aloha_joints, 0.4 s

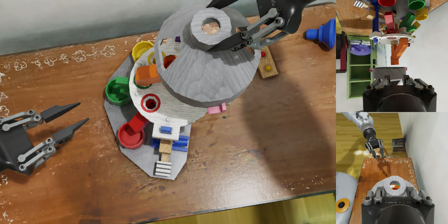R joints 59 56 -102 73 80 -5 -70, 533 -53 371, -9 69 -71, 99 14 0, 51. L joints 28 -4 35 -113 109 17 -29, 445 145 265, 50 -85 -14, 86 51 0, 27. Camera 308 -7 864, 23 2 -97, 0 -100 -2
[0.480, -0.062, 0.616, -1.972, 1.905, 0.298, -0.506, 0.27, 1.031, 0.972, -1.785, 1.280, 1.390, -0.079, -1.222, 0.50]

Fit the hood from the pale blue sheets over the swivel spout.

[0.480, -0.062, 0.616, -1.972, 1.905, 0.298, -0.506, 0.28, 0.953, 1.048, -1.715, 1.282, 1.383, -0.107, -1.142, 0.10]
